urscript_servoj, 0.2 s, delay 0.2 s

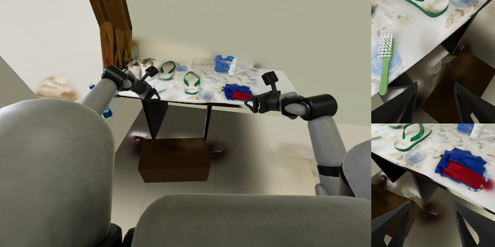R joints 4 31 15 -139 23 66 -25, 566 -220 105, 77 36 -53, 42 -91 0, 65. L joints -27 40 -12 -98 9 48 -56, 640 221 74, 44 -50 -75, -75 -66 -1, 54. Torso joints 200. Base. Camera 64 61 482, 69 1 -72, 2 -100 0
servoj([0.0724, 0.5428, 0.2542, -2.4202, 0.3966, 1.1521, -0.4402]) # right
rq_move(72) # right
servoj([-0.4797, 0.6901, -0.2008, -1.7163, 0.1503, 0.8434, -0.9691]) # left
rq_move(103) # left
set_torso([0.200])
set_base([0.000, 0.000, 0.0000])

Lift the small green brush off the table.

rq_move(70) # right
rq_move(100) # left
set_base([0.019, 0.000, 0.0170])
